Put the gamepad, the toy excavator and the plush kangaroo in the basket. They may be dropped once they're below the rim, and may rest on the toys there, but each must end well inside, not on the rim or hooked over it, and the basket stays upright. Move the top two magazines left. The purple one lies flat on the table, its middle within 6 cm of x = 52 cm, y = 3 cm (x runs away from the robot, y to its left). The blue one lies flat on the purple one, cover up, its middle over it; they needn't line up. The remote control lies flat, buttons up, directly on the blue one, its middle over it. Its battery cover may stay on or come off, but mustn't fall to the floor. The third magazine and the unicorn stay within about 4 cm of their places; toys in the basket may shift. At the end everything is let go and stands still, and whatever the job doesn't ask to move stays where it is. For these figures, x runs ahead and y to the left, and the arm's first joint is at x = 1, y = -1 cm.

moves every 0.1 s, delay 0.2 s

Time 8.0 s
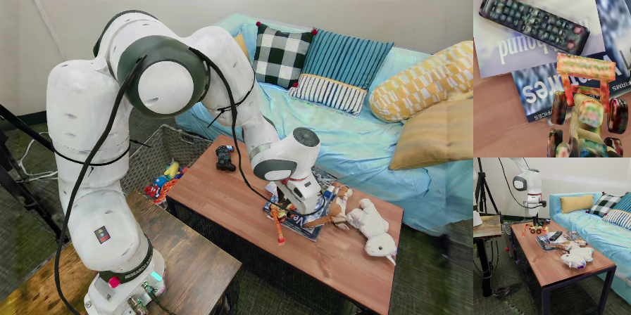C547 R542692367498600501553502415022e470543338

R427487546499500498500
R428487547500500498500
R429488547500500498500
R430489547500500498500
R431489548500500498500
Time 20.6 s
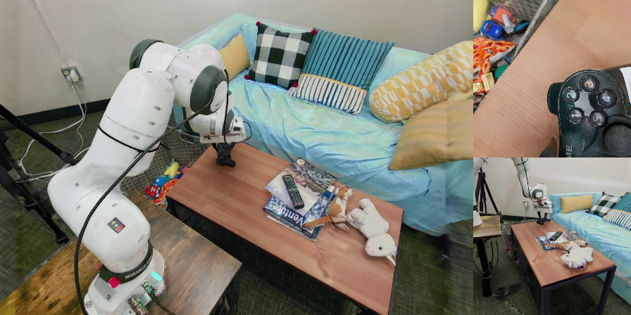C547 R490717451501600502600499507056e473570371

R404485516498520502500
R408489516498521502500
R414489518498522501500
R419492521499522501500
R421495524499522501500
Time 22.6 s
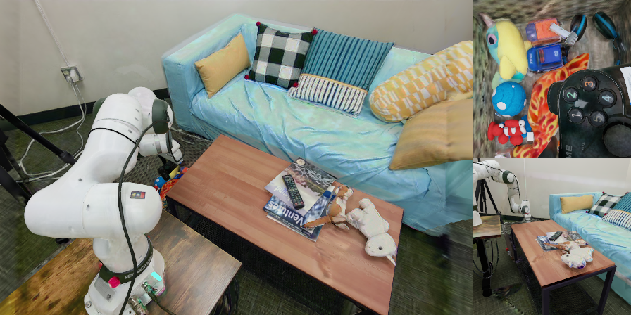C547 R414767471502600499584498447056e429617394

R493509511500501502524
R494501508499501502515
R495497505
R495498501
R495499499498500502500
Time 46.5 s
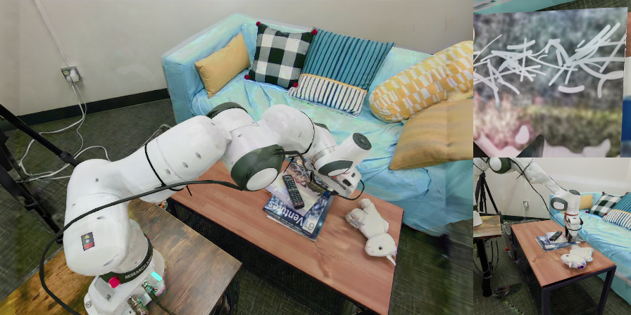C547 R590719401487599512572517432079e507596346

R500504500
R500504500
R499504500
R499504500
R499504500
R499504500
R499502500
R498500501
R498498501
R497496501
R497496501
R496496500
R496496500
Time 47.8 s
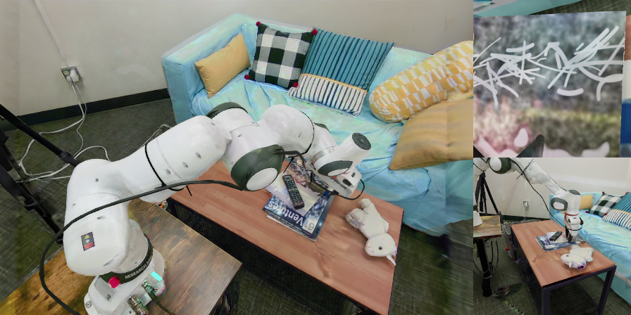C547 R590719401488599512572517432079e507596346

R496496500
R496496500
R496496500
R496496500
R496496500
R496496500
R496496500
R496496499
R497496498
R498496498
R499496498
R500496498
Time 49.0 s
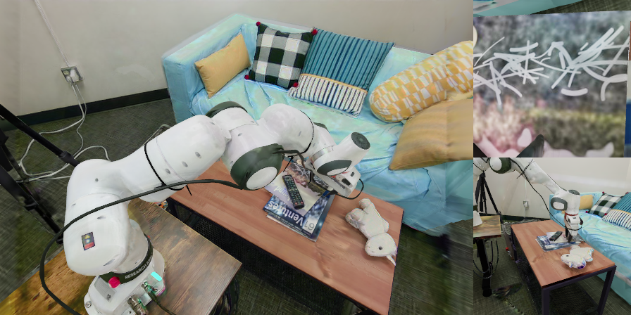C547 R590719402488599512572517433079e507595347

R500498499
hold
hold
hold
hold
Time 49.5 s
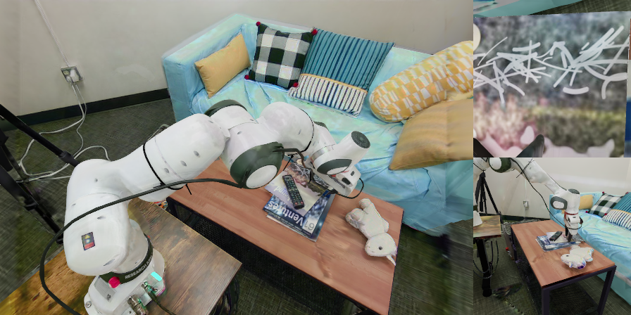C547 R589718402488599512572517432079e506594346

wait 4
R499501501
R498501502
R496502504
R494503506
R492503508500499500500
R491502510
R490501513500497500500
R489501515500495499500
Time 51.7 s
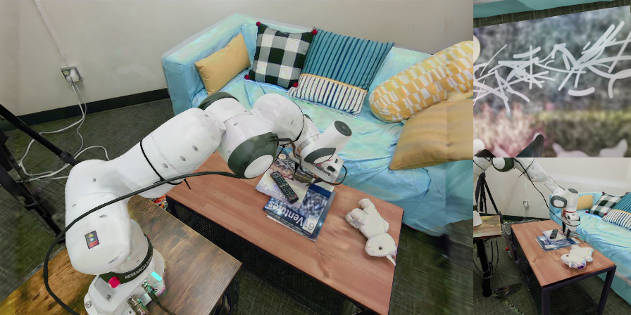C547 R576719415484598511581519444080e503592351

R479500510499486498500
R480500509500486498500
R482500507500487498500
R483501506500488498500
R485501505499489497500
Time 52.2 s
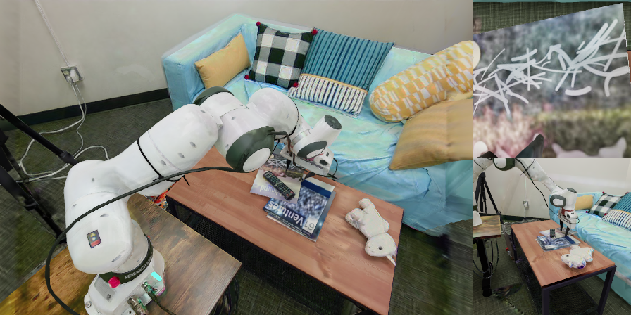C547 R568719421482598508588520457080e501590354

R486501505499489497500
R488501504500490497500
R490500504500490497500
R492500502500492497500
R494500501500492497500
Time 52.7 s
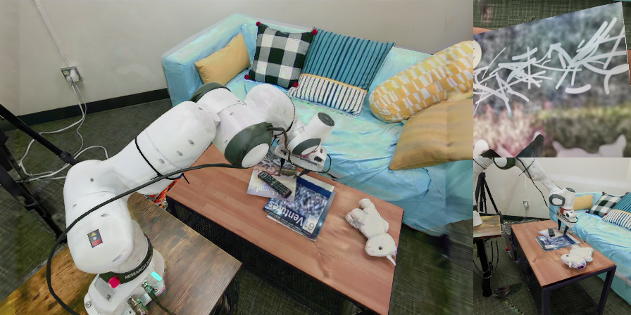C547 R562719423481598506591520464080e500589355

R496501501500494497500
R498501500500495497500
R499501500500495497500
R500501500500495497500
R500501500500495498500
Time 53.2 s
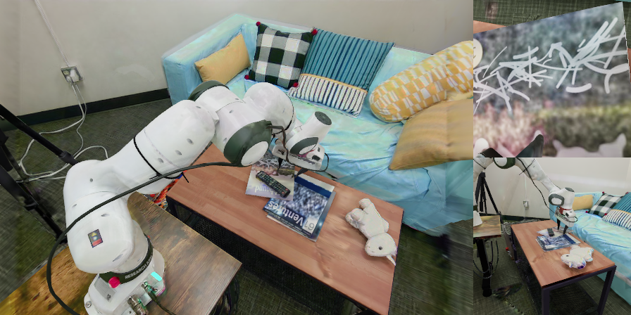C547 R561719424481598506592520467080e499588355

R500501500500496498500
hold
hold
hold
hold
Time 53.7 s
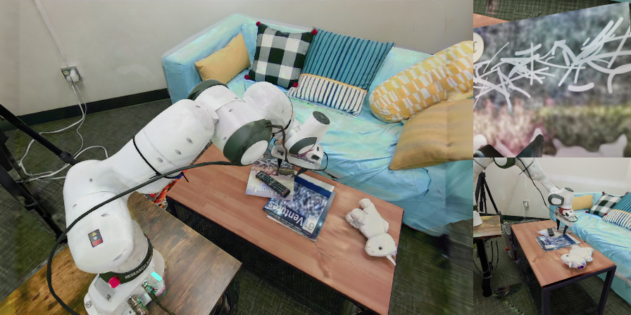C547 R560719424483598505594518471080e499587355

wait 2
R500499500
R498499501
R495499501500499500500
R492499502499497500500
R488499503499496500500
R485499503500495500500
R481500503500494500500
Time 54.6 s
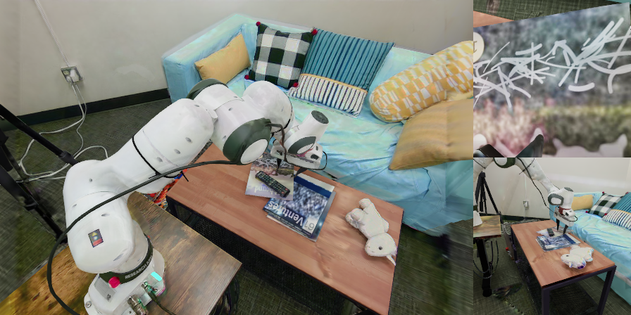C547 R559719424483598505595517473080e499586356

R479500502500493501500
R477502501500492501500
R474504501500492501500
R473508501500491501500
R471510501499491501500
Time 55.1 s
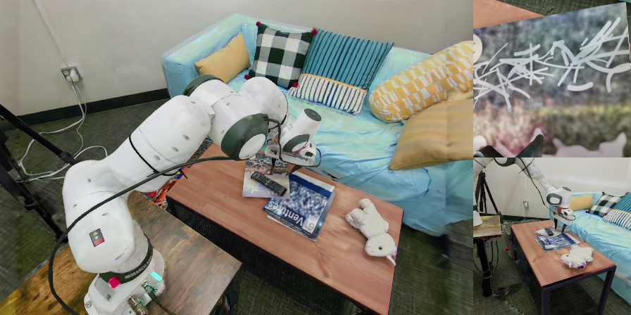C547 R553719426483599504597517481080e497584357

R470508501499490500500
R469505501500490500500
R469502500500490500500
R469499498500491501500
R469499497500492501500
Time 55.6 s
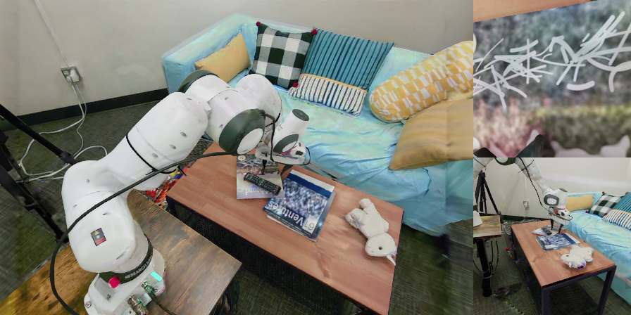C547 R544722427483599501598517494080e495582358

R469499496500492501500
R471499496500493500500
R472499496500494500500
R474499496500495500500
R476499495500495501500
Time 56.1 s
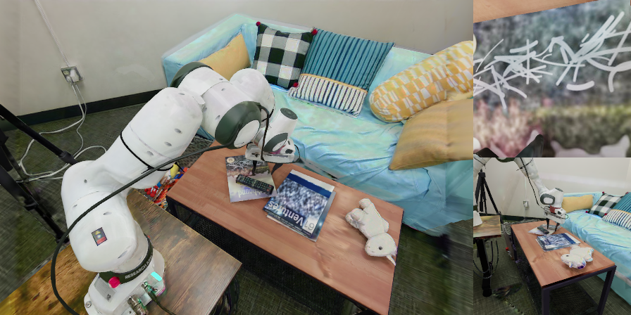C547 R533722427483599500598517504080e493578359

R478499495499496501500
R481499495499497501500
R483499496500497500500
R485499497
R487499497
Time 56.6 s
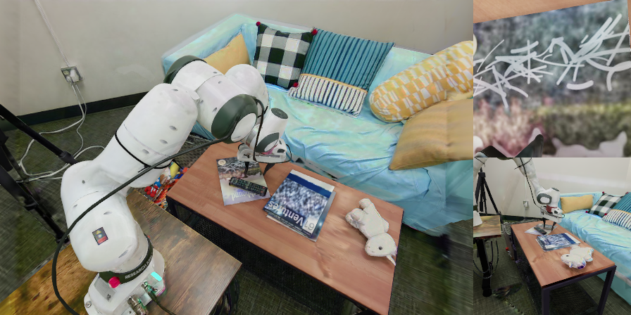C547 R525722426482598498598518509080e491575359

R488499497
R490499498500499500500
R492499499
R495499500
R497499500
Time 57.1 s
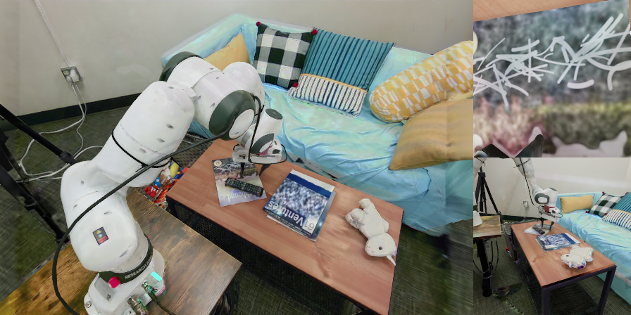C547 R521722425483599498598517512080e489573359

hold
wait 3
R504490502500498500500
R509480502500497499500
R507468498503484496500
R503460491504471494500
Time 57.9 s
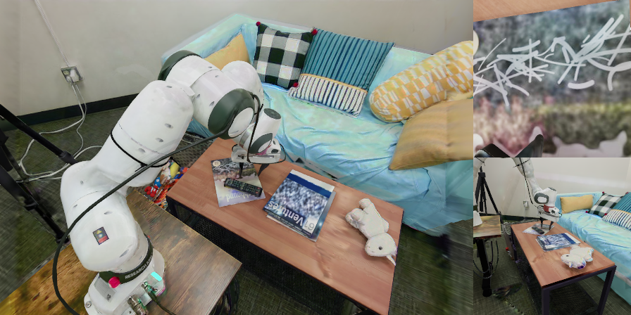C547 R520721425483599498598517513080e488571358

R494466479505461493500
R487475469505457493500
R482487461505455494500
R480496457504453495500
R481500459504456495500
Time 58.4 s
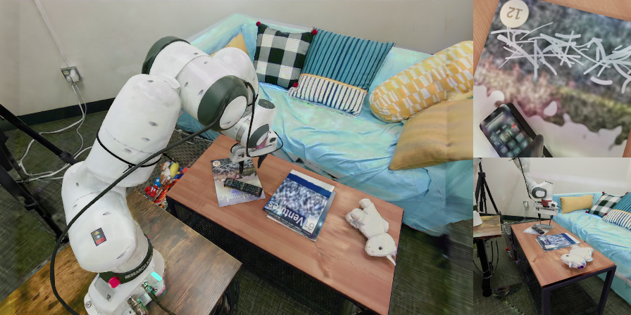C547 R519712423491600498589509546080e485563354

R483500463503458495500
R487499471503466496500
R491497478502473497500
R498495488502483498500
R504495495502491498500
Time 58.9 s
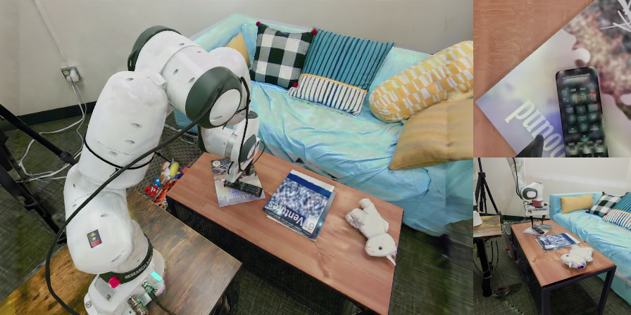C547 R510713408498600498548502588080e482556348

R508495499502496498500
R510496501
R510497501
R510498501
R509498500
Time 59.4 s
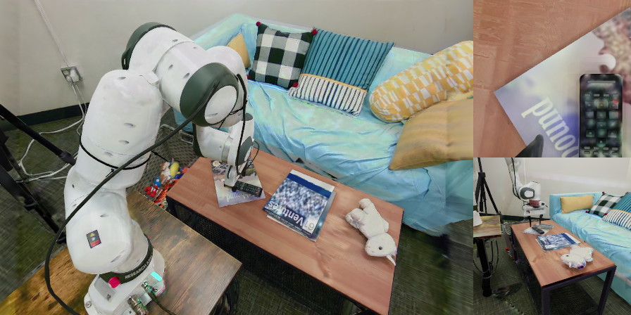C547 R508712405499600499538501592080e481554347

R507499500
R504500501
R502500502
R500501502
R500501502
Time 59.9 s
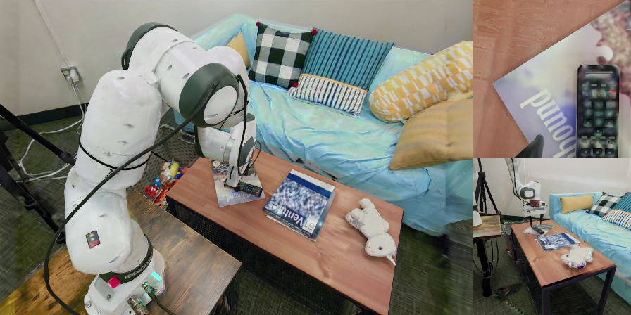C547 R510711405500600500538500592080e481554346

R500501502
R500501502
R500501502
hold
R499501501
R499501501
R499501501
R503510504499498501495
R507519506499497501495
R506525506499497501492
R505529503499498501494
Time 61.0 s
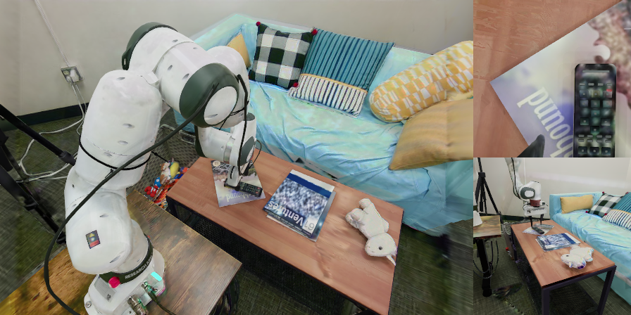C547 R511711405500600501538499593078e481554346

R503527502
R503524502
R503516502501500500495
R503510502501500500495
R502505502501500499490
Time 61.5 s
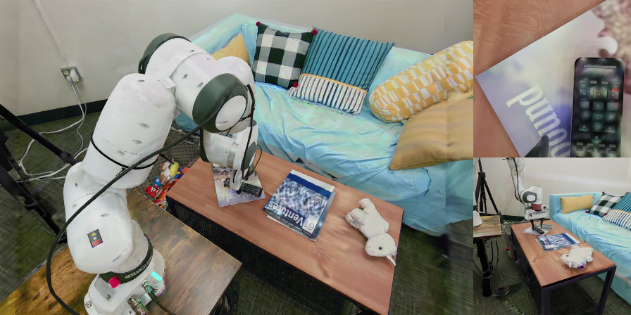C547 R512719406499600499535501594070e485560350

R502503501500500499490
R502502501500501499490
R501502501500501500490
R501502500500501500490
R501502500500501500490
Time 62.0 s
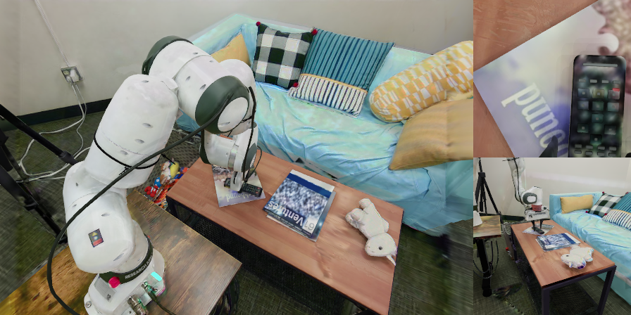C547 R512721407499600500534501594053e486561351

R500502500500501500490
R500501500500501500490
R499501500500501500490
R499501500500501500495
R499501500500501500495
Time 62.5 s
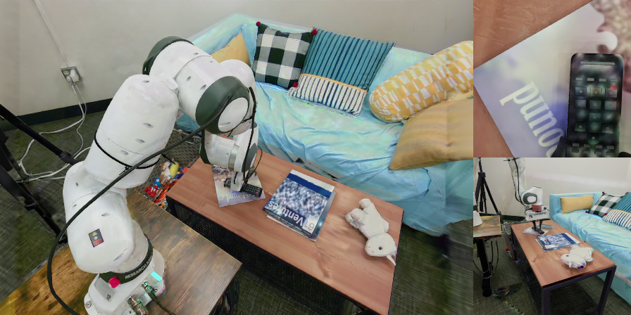C547 R512721407500600500534500594042e486561351

R499501500500501500495
R499501500500500500505
hold
hold
R499488500
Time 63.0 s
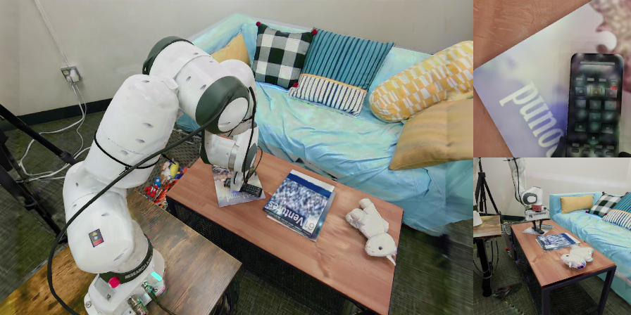C547 R512721407500600500535500594042e486561350

R499475500
R509461498500510500500
R519447495500520500500
R533451488499533500500
R542461483499542501500
R545474482499548501500
R547485483499551502500
R547491485499552503500
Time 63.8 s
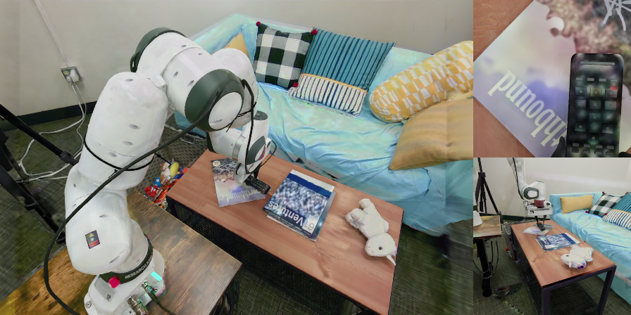C547 R523710407502600502564498577042e484556346

R547493488499552503500
R547496491499552503500
R547497493500552503500
R546498495500552504500
R546498496500552504500
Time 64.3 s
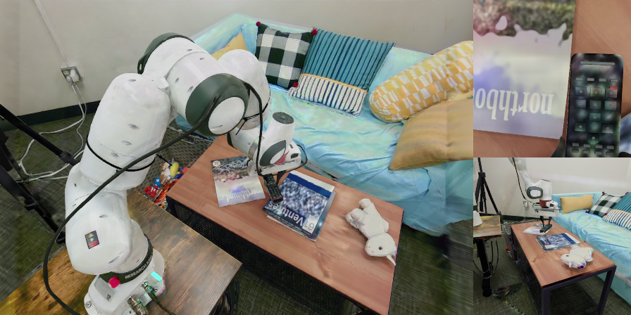C547 R543707400503600501598497521042e486558345

R545505496500551504500
R544512497501549503500
R530522500501536503500
R518529503501524504500
R506526506501513504500
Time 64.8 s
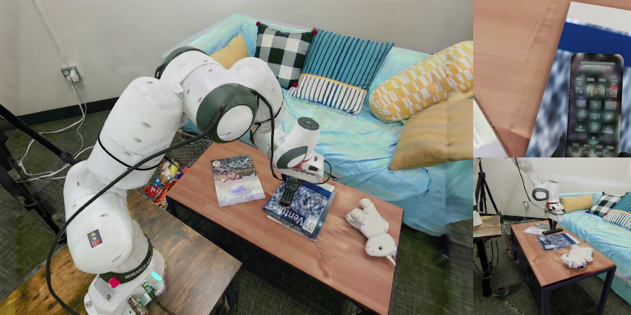C547 R561709396503600500590497457042e491565348

R501519508501507503500
R500512508501503502500
R501507507
R501501506
R500500505
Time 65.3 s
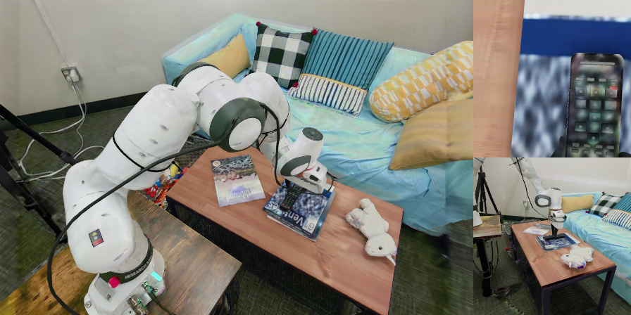C547 R564719395501600499583498445042e495573351

R500500505502501502538
R499500505502501502538
R499500504502501502525
R498499504502501502506
R498498503
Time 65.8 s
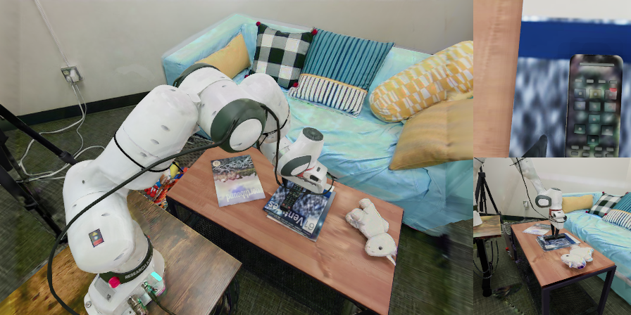C547 R565720396501600499583498445076e495574351

R498498503
R498498502
R498499501
R498499499
R498499498
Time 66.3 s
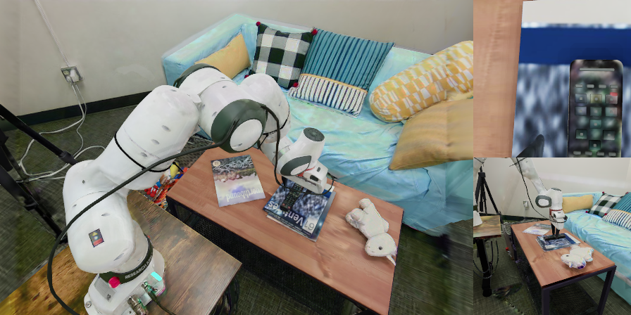C547 R565720397501600500582500443079e495574351

R499499498
R499499499
hold
hold
hold
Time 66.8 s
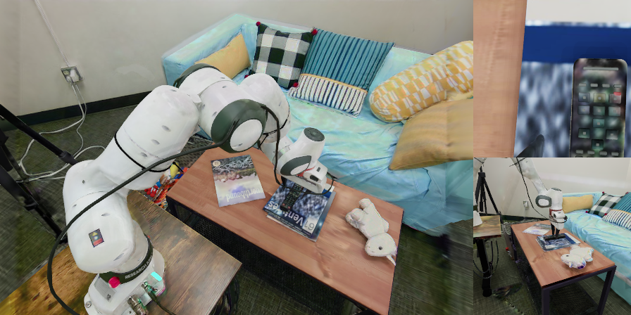C547 R564720397500600500583500444079e495574351

hold
hold
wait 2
R504491497505500508500
R509484495511500516500
R528485486510500514500
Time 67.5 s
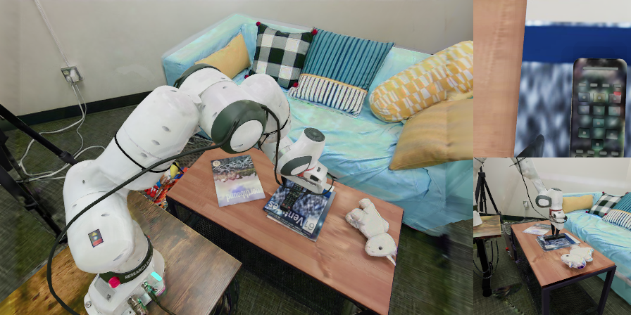C547 R564720397499600501583502444079e496574350

R546489477507500508500
R555499475504500503500
R554508480
R551513485
R550515486
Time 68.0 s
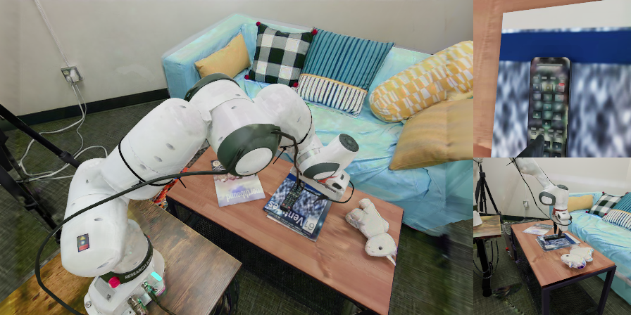C547 R575712388486599509582517445079e502576339

R538521490
R527526494
R513525500
R503521504
R498514506
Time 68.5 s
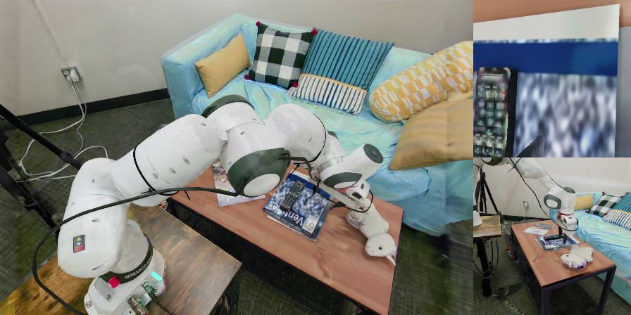C547 R589715383485598512581519445079e508585336

R497509507
R499506506
R500506504
R501506501497500498500
R502506500497500498500
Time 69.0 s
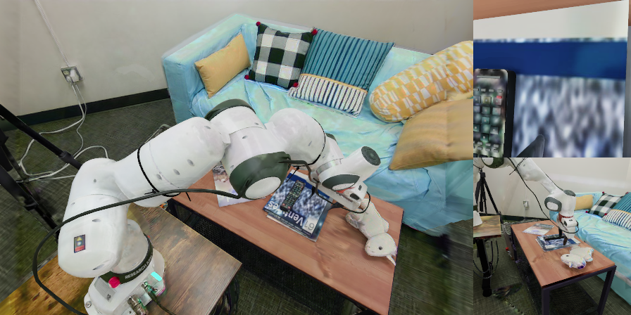C547 R588718385484598512582520446079e508588337

R502506499497500498500
R503505499
R503504498
R503503498
R503501499
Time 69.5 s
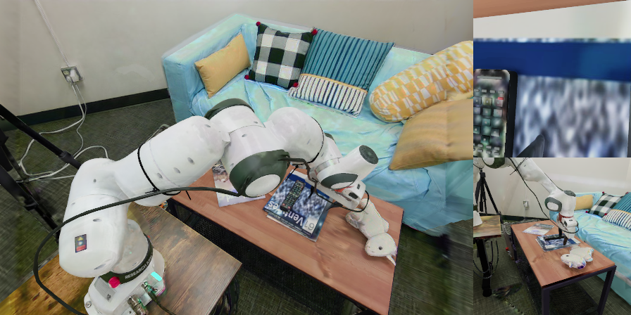C547 R587719385485598510582519447079e508588338

R502500499
hold
hold
hold
hold
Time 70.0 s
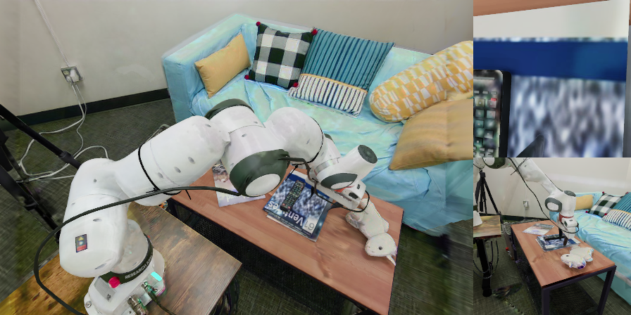C547 R588720385486599509582517446079e508589339

R498501501
R497501502
R495502503
R493503505
R490503506
R487502508
R484501509501499501500
R481499510501498501500
